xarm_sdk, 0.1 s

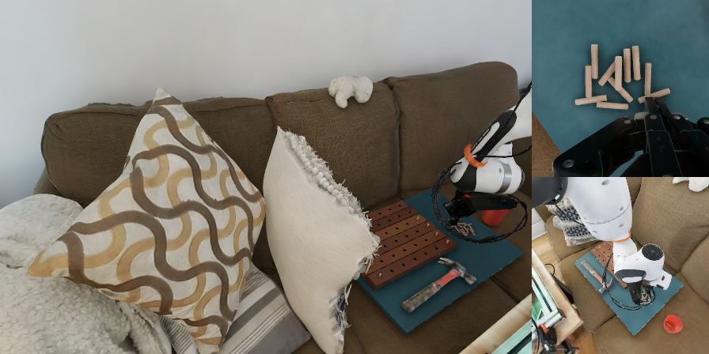R 461 -284 65, 0 -1 -100, 35 94 -1, 4. Camera 1 733 880, 70 -37 -60, -43 -90 5
arm.set_servo_cartesian([461.4, -284.0, 64.6, -179.5, 0.3, 159.3])
arm.set_gripper_position(41)

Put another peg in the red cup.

arm.set_servo_cartesian([451.4, -294.6, 96.9, -179.7, -0.2, 153.3])
arm.set_gripper_position(3)
